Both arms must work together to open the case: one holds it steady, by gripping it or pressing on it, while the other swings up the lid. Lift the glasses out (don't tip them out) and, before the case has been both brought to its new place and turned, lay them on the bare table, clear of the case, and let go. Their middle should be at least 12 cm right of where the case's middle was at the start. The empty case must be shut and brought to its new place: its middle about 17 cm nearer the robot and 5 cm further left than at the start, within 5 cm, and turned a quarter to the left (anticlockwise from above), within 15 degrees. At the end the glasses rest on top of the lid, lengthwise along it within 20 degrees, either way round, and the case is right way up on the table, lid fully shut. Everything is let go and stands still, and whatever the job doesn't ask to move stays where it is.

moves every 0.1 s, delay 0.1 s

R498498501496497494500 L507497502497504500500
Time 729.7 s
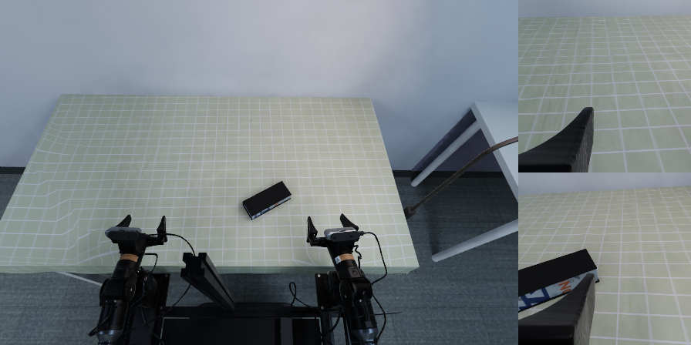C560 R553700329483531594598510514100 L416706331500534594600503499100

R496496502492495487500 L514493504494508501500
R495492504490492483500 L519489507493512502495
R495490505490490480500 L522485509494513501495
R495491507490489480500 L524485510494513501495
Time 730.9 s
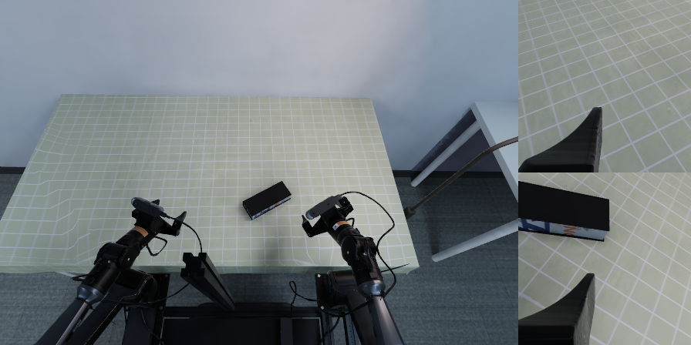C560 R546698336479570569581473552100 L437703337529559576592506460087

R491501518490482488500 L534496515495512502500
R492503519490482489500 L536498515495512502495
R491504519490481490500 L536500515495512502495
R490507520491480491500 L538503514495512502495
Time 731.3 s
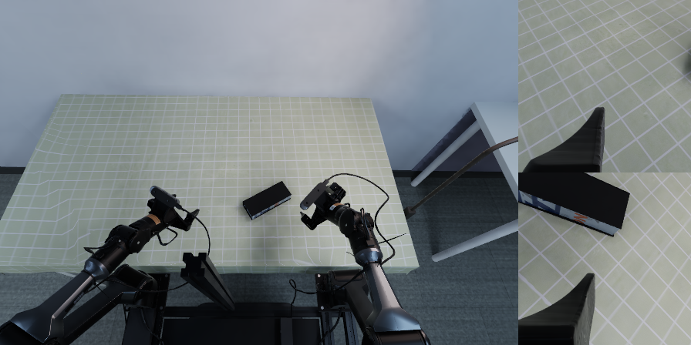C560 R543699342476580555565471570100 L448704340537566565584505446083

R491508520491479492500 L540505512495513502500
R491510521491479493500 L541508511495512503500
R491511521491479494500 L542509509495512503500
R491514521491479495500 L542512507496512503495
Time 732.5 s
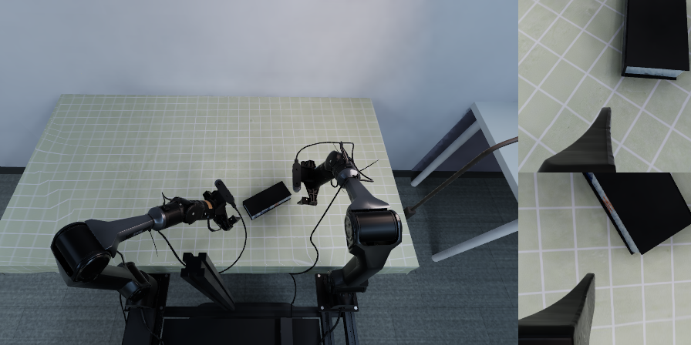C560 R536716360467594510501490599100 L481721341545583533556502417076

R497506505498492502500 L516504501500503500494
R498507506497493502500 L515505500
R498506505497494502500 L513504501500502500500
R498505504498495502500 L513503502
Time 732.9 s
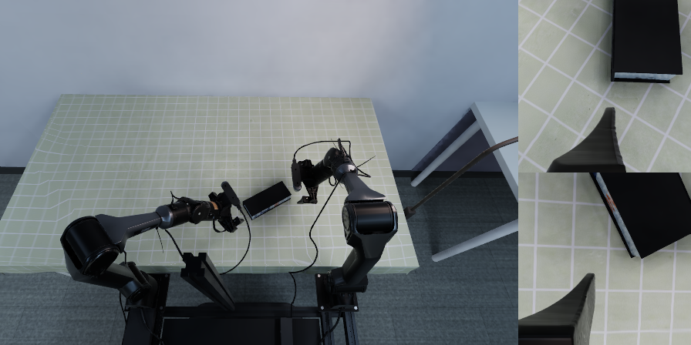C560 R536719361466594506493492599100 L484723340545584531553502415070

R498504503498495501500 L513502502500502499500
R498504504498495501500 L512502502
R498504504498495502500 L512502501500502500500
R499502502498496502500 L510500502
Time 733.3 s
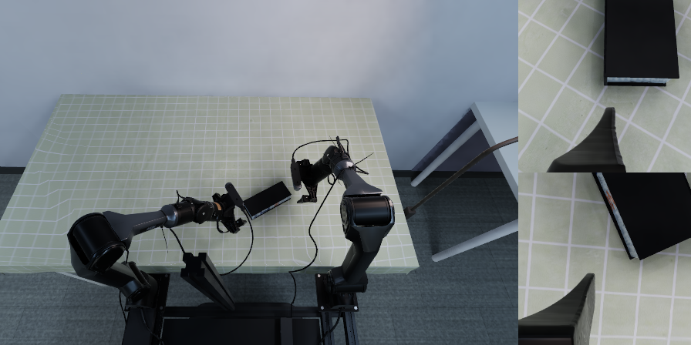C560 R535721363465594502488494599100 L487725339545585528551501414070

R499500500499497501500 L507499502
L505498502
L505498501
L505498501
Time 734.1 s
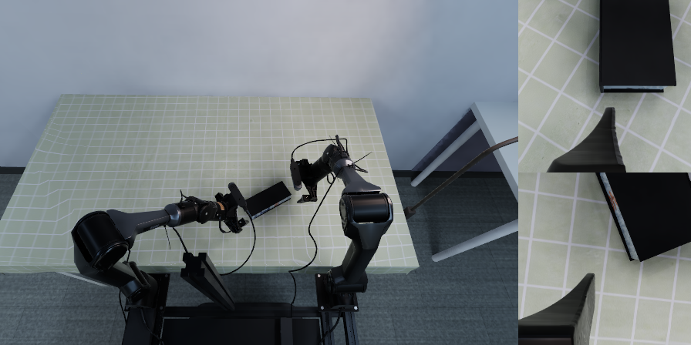C560 R535722363464593500485494599100 L488725339545585528550502414070

hold
hold
hold
R500500501 L510506510499500501521
R501500502 L520511520498500502521
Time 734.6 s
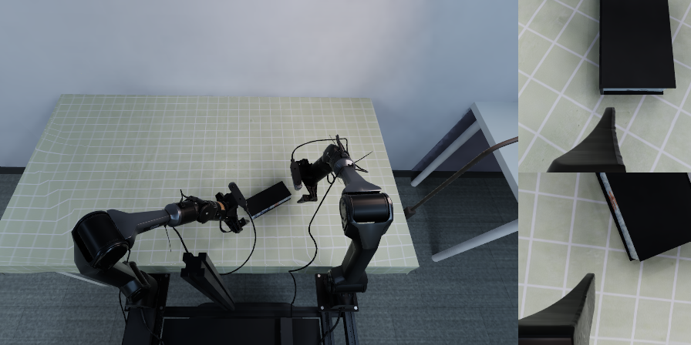C560 R535722363464593500485495599100 L489725340545584528550502414070

R501500502 L516509517499500502511
R501500502 L516511518498500503500
R501500502 L519513521498500504500
L515510517498500503500
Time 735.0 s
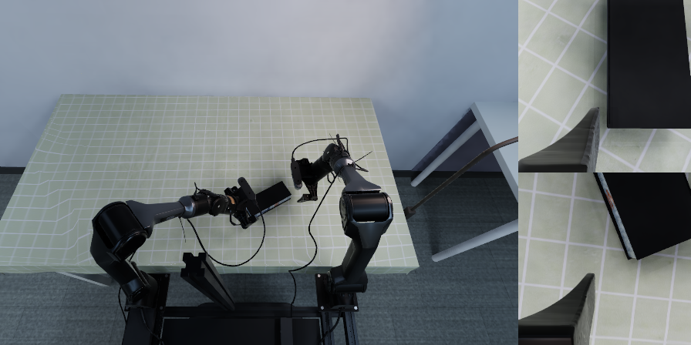C560 R535722364464593500485494599100 L496729346544586527551501414091

L506517509499500502495
L499525502499500501495
L498520501500501501490
L496511501501500500490
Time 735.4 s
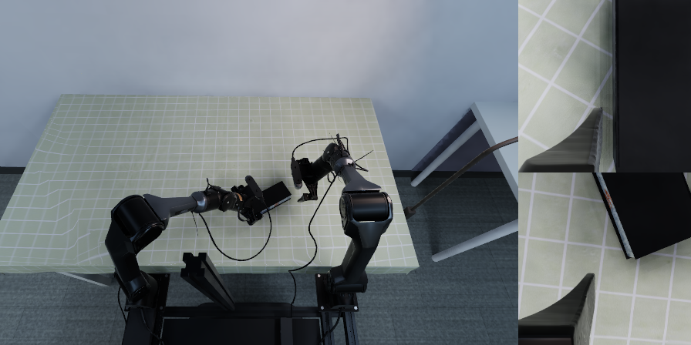C560 R535722364464593500485495599100 L500735349542587525550501414085

L495504501501500500490
L495502501500499501490
L495502501500500501490
L495502501500499501490
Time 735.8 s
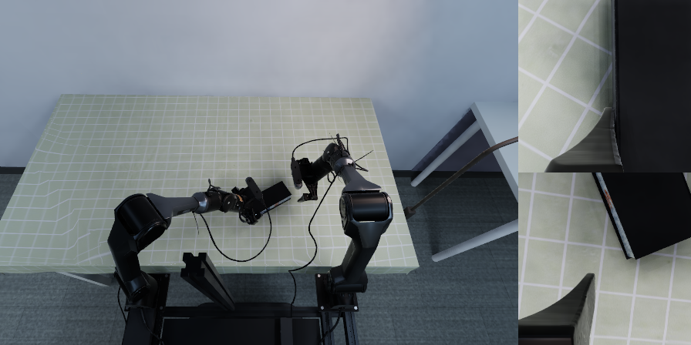C560 R535722364464593500485495599100 L500736349543587526550501413072

L496502500500500501490
L497502499500500501490
L497502499500500501495
L497502499500500500495
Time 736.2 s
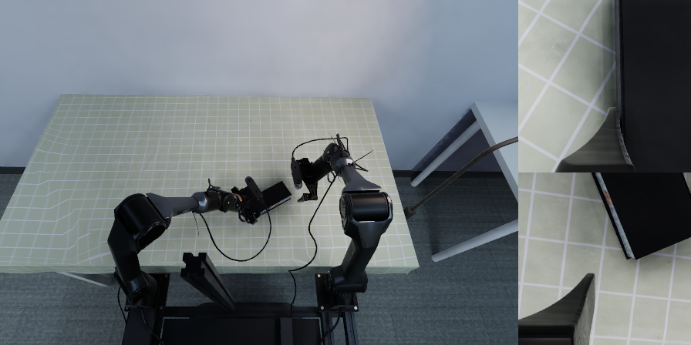C560 R535722364464593500485495599100 L500736350543587526551501414066

L496501502500508500495
L496501505500516501505
L496501508500522501500
L498500509499524500500
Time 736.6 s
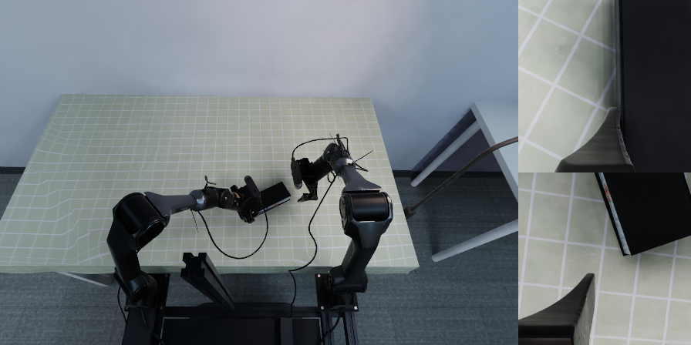C560 R535722364464593500485495599100 L498736351544587523543502410066

L500500509499525500500
L501500508499525499500
L502500503499518499500
L503500499499510499500
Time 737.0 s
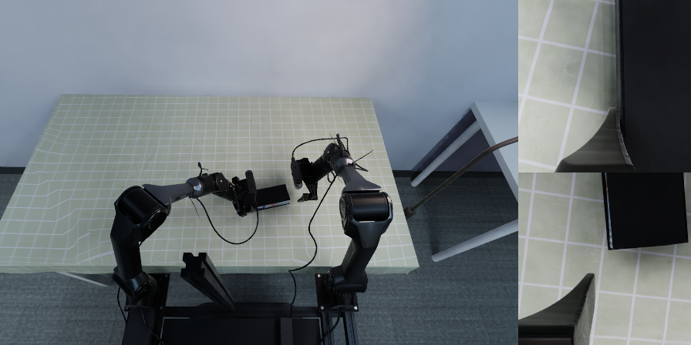C560 R535722364464593500485495599100 L496736355548587513522502403066

L504499498499504499519
L504500499498502499519
L504499499498502499511
L505497500
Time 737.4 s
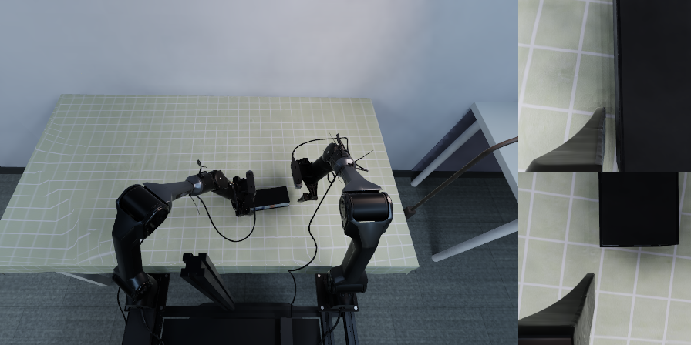C560 R535722364464593500485495599100 L496737354549587508514501401083

L505496501
L504497502
L502493501
L501488500
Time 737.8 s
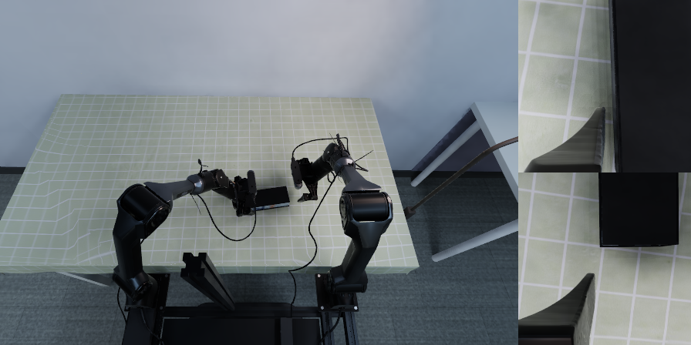C560 R535722364464593500485495599100 L497736354549587507513501401084

L492481497500499499500
L484476495501499498500
L480475493
L481482492501500498500
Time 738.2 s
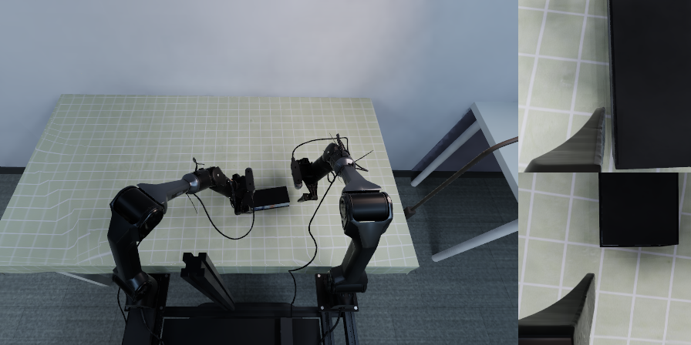C560 R535722364464593500485495599100 L495731354551586507513500401084

L484488491500501498495
L485493492500501499495
L487494492500500499490
L489495493500500499490
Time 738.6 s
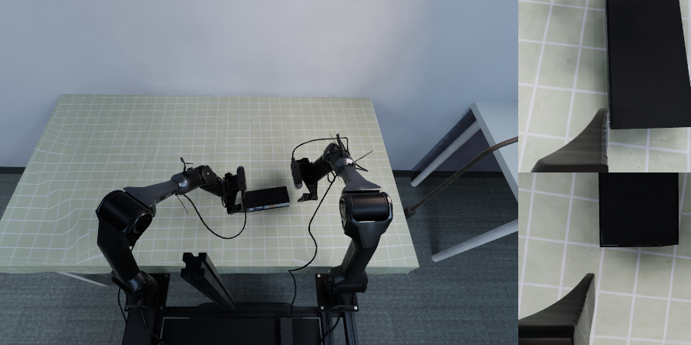C560 R535722364464593500485495599100 L490727353552585507513501401080

L490496493500500499494
L491496494
L491496494500500498500
L492496494
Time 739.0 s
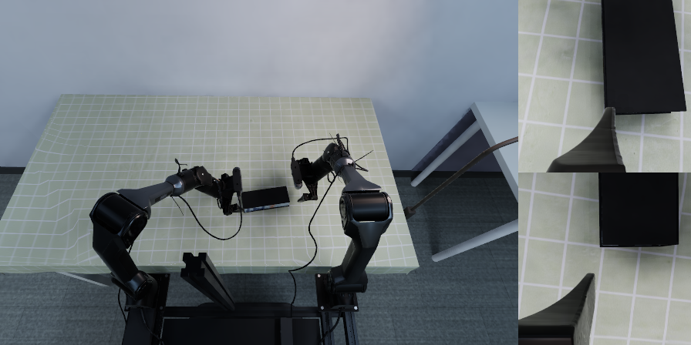C560 R535722364464593500485495599100 L487726351553584507513501401070

L494497494
L496498495
L498498496
L499498497
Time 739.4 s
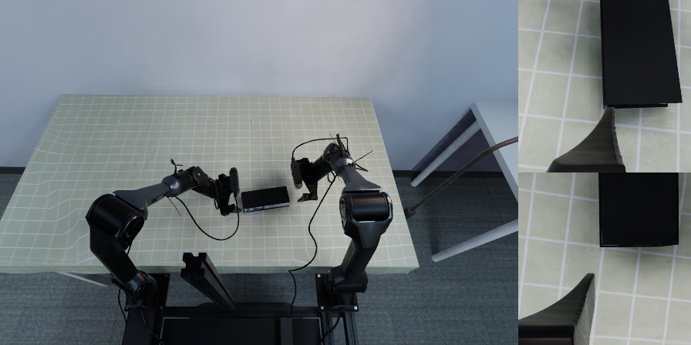C560 R535722364464593500485495599100 L485726351554584508513501401070

L499498497
L499498497
L499499497
L499500498
hold
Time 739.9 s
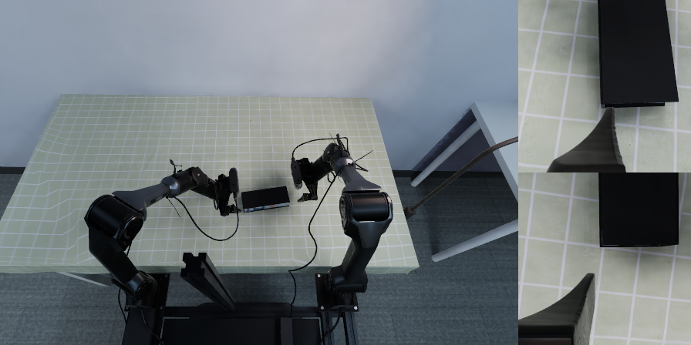C560 R535722364464593500485495599100 L485725350554584507513501401070

hold
hold
R493511496 L494509510500498500500
R487521493 L489518521500497500500
R486523492 L488520522
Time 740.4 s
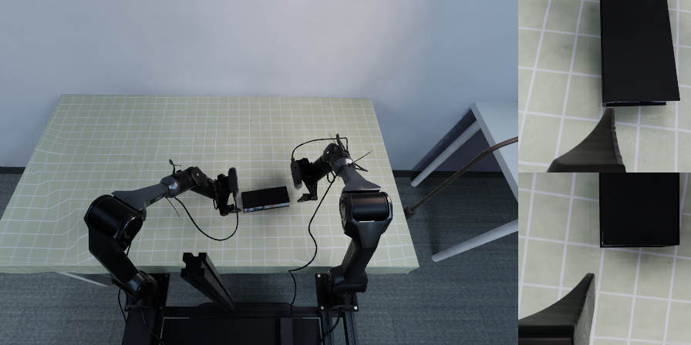C560 R535723363464593499484495599100 L484726351555583508514500401070

R486524493 L494523516
R486524495 L501523511
R486521496 L509518509
R487517497 L514513508
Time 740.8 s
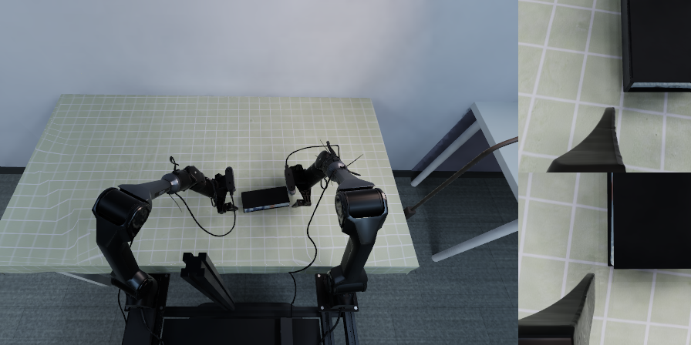C560 R530730362464593499484495599100 L482733355555583508516499401070

R491511498500500501495 L516507506
R495507498500500501495 L516503507
R498504497500501500492 L511500506
R499503497500501500492 L507499506
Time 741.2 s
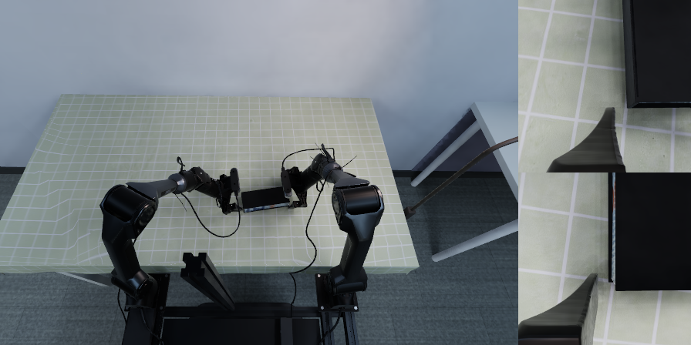C560 R528733362463593499484494598096 L485735355555583508515500401070

R499503497500501500492 L503500505
R498503498500501500492 L502500504
R498502498500501500492 L502500504
R499501499500500500492 L503500504
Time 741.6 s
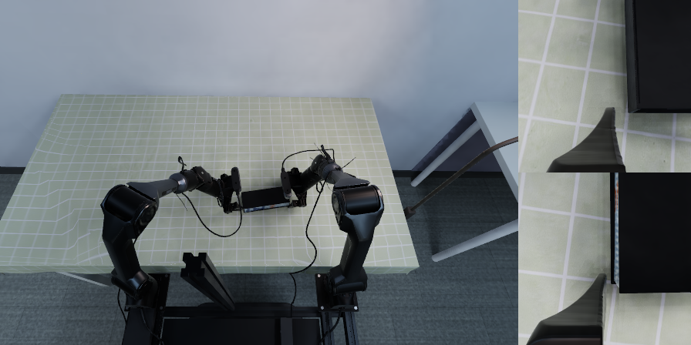C560 R528734361463593499484494599082 L486734356555583508516499401070

R500500499500500500492 L503499504
R500500500500500500492 L503499504
R500500500500500500492 L503497503
R500499500500500500492 L503495503
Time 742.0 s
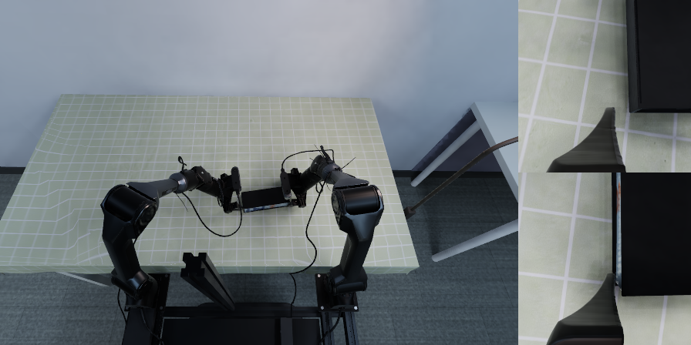C560 R528734361463593499484495599070 L486734356554583508516499401070

R500499500500500500492 L503493503
R500499500500500500492 L503491502
R500500500500500500495 L504486501
R500500500500500500495 L504483501
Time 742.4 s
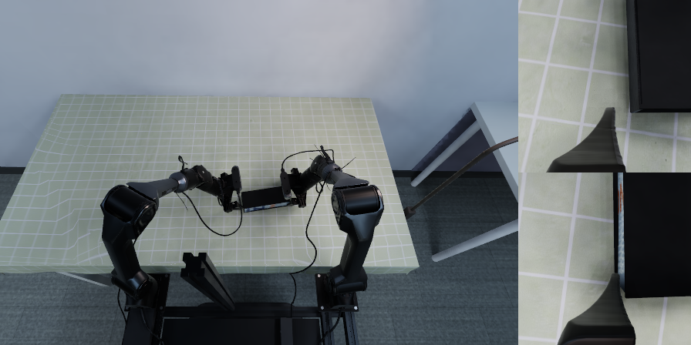C560 R528734361463593499484495599065 L486733357554584508516500401070

R500499500500500500506 L505481499
L506480497
L507480496501500499495
L507480496500500499495
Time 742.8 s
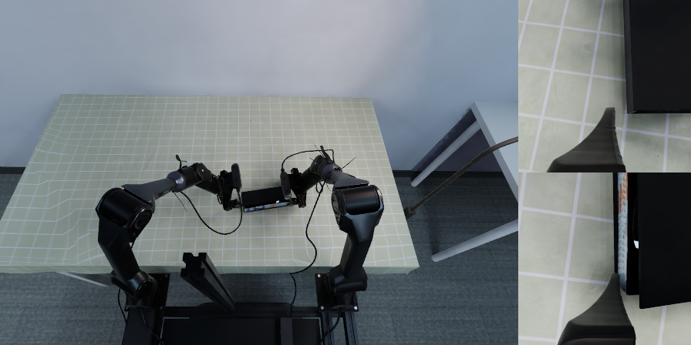C560 R528734361463593499484495599065 L486729356553584509516500401070

L509480498500500499492
L510480500500500499492
L512481503501500499492
L514481506501500499492
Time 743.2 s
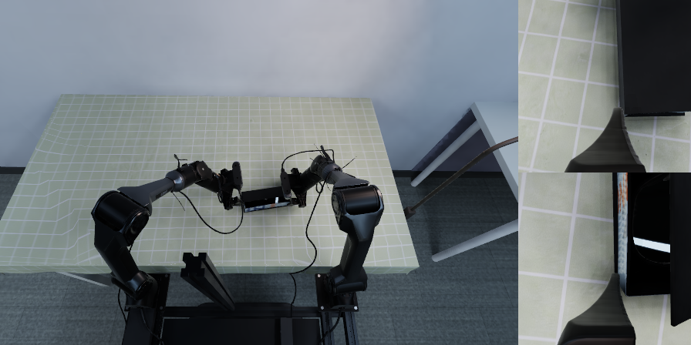C560 R528734361463593499484495599065 L487724355553585508516499401059

L515483509502500499492
L513486511502500499492
L507493511501500500492
L503498511500500501492
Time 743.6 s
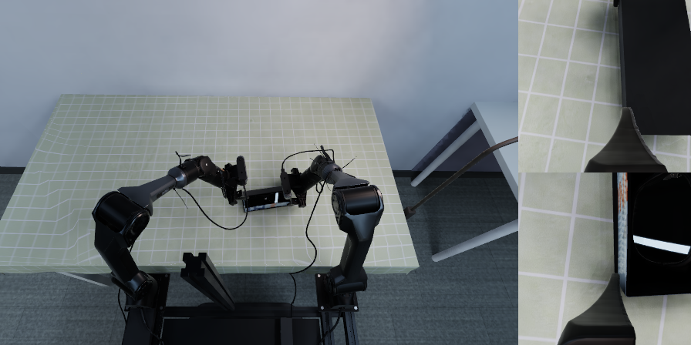C560 R528734361463593499485495599065 L491718358554583509516501401047

L501503511500500501492
L499504512500500501492
R509493501500500500520 L498505513500499501492
R518485503500500500520 L497505514500500501492
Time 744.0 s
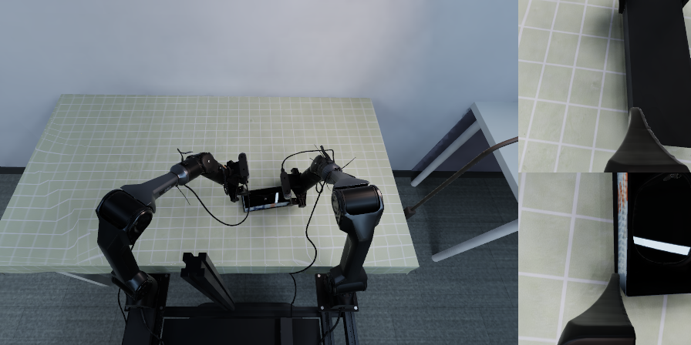C560 R528734361463593499485495599065 L492718360554584509515500401037

R523477504500500500511 L496506513500500501492
R525473506 L496507513500500501492
R518472505 L495507513501500501492
R512472504 L495507513501500500492
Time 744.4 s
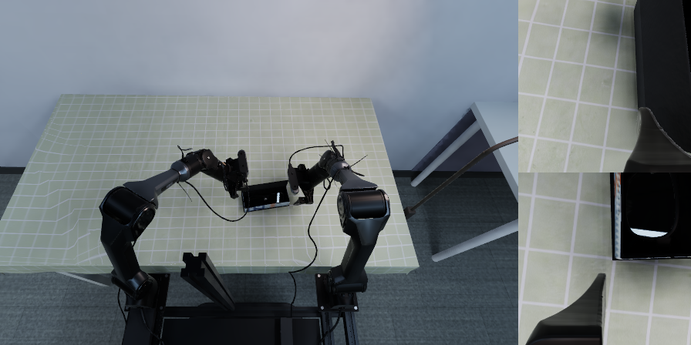C560 R534727362462593499485495599084 L492719363554584509517500401023

R505481492502500496495 L495506512501501500494
R502489482504501494495 L495506511
R487496480504501493492 L497505509
R473502484504501493492 L497505508
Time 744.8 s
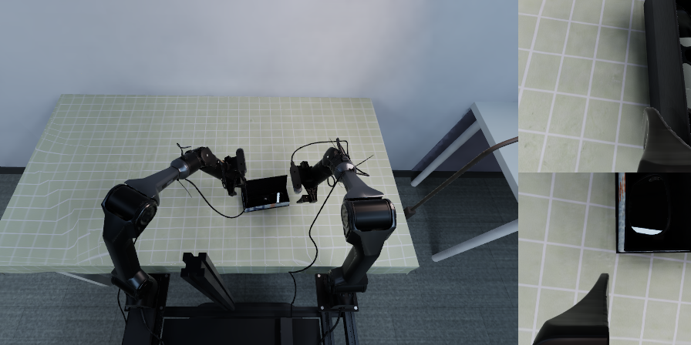C560 R534720358465594501484493598079 L490721366554584509516500401017

R469503491504502494492 L498504507
R468505498504503494492 L498504508500500500511
R472506504504503494492 L498504508500500500511
R475506507504503495492 L499504507500500500506
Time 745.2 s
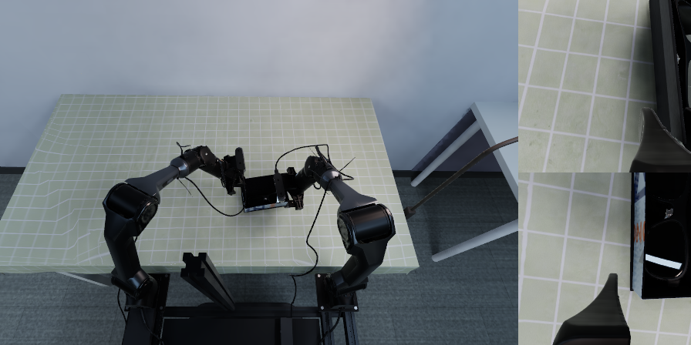C560 R522720353471596503483492598067 L489722367554584509516500401024

R479505510504502496492 L499504506
R484505511504502497492 L499503506
R487504511504501497492 L499503505
R490504511504501497492 L500502504
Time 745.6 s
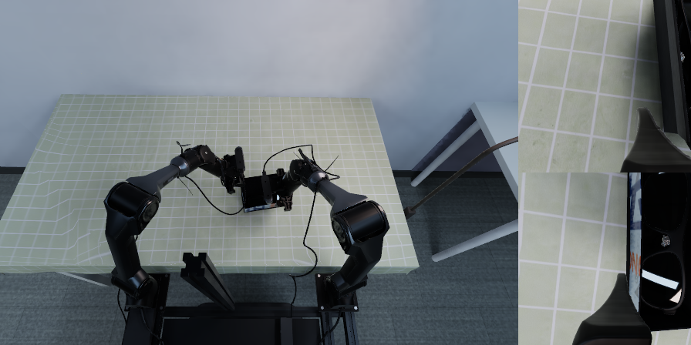C560 R515722354475597505484491598055 L489722368554584509516500401027

R491504511504501497492 L500502504
R492504511504501497492 L500502503
R492503511503501497492 L500502503
R492503511503501498492 L500501503
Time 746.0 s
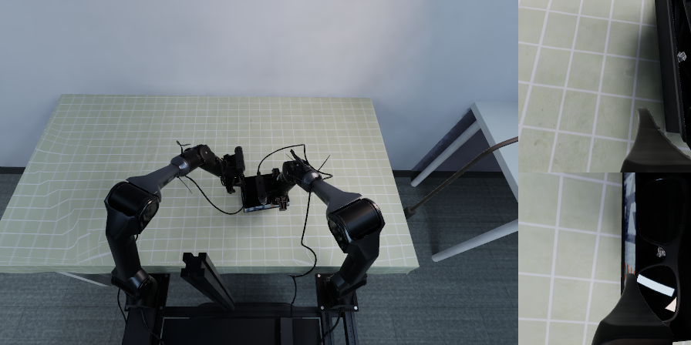C560 R513723354478597507484489598044 L489722369554584509516500401027

R493503510503501498495 L500501502
R496503509503501498500
R498502508503501499500
R499501508
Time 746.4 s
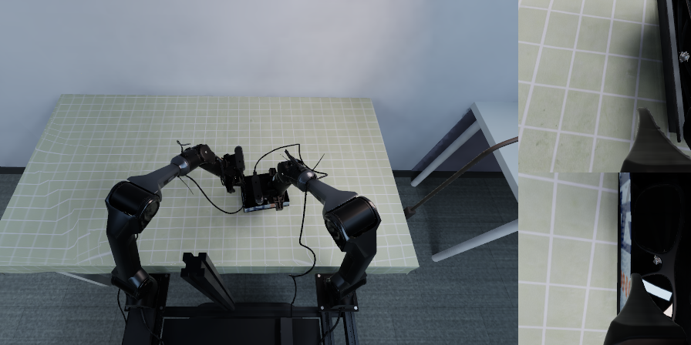C560 R510724355481598508484489598037 L489723369554584509516500401027

R499501508
R499501508
R499501508
R499501506
